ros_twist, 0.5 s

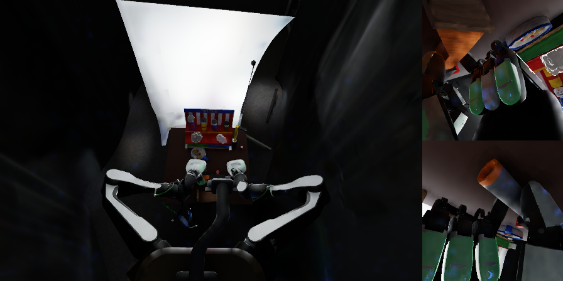R 362 -133 17, -1 62 -79, -100 0 1, 20, tips 47 94 67, 47 49 71, 21 76 6, 35 74 -11, 48 72 -25. L 365 11 23, -3 -65 -76, 100 -5 0, 21, tips 31 -94 72, 31 -46 74, 20 -73 13, 36 -71 1, 49 -73 -16. Camera -101 -20 1123, 54 0 -84, 0 -100 1

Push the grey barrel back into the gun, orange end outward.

right_twist: {linear: {x: -0.010, y: 0.004, z: 0.003}, angular: {x: -0.06, y: 0.00, z: -0.29}}
right_gripper: {position: 0.000}
right_thumb: {thumb_x: 0.000, thumb_y: 0.000, thumb_z: 0.000}
right_index: {index_x: 0.000, index_y: 0.000, index_z: 0.000}
right_middle: {middle_x: 0.000, middle_y: 0.000, middle_z: 0.000}
right_ring: {ring_x: 0.000, ring_y: 0.000, ring_z: 0.000}
right_little: {little_x: 0.000, little_y: 0.000, little_z: 0.000}
left_twist: {linear: {x: 0.000, y: 0.000, z: 0.000}, angular: {x: 0.00, y: 0.00, z: 0.00}}
left_gripper: {position: 0.000}
left_thumb: {thumb_x: 0.000, thumb_y: 0.000, thumb_z: 0.000}
left_index: {index_x: 0.000, index_y: 0.000, index_z: 0.000}
left_middle: {middle_x: 0.000, middle_y: 0.000, middle_z: 0.000}
left_ring: {ring_x: 0.000, ring_y: 0.000, ring_z: 0.000}
left_little: {little_x: 0.000, little_y: 0.000, little_z: 0.000}
